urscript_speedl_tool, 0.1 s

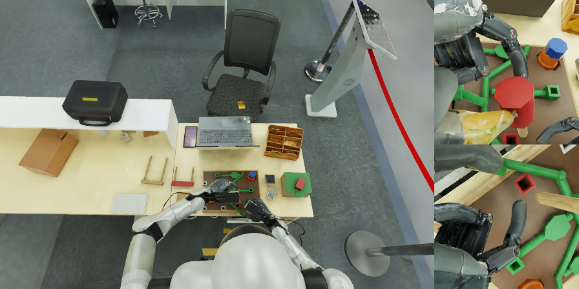R 132 1179 245, -82 57 5, 8 3 100, 33, tips 27 107 127, 18 146 136, 2 107 74, -20 110 78, -39 109 74. L 82 1107 298, 63 71 -31, -32 -12 -94, 31, tips 55 -111 116, 59 -149 129, 28 -105 68, 7 -114 72, -12 -119 68. Camera 1291, -1 89 46, 100 1 0

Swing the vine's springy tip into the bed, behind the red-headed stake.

speedl(in_tool([-0.001, -0.026, -0.006, -0.43, -0.47, 0.25]), a=5) # right
rq_move(153) # right
set_thumb([0.000, 0.000, 0.000]) # right
set_index([0.000, 0.000, 0.000]) # right
set_middle([0.000, 0.000, 0.000]) # right
set_ring([0.000, 0.000, 0.000]) # right
set_little([0.000, 0.000, 0.000]) # right
speedl(in_tool([0.016, 0.028, 0.038, 0.21, -0.33, -0.09]), a=5) # left
rq_move(255) # left
set_thumb([0.000, 0.000, 0.000]) # left
set_index([0.000, 0.000, 0.000]) # left
set_middle([0.000, 0.000, 0.000]) # left
set_ring([0.000, 0.000, 0.000]) # left
set_little([0.000, 0.000, 0.000]) # left
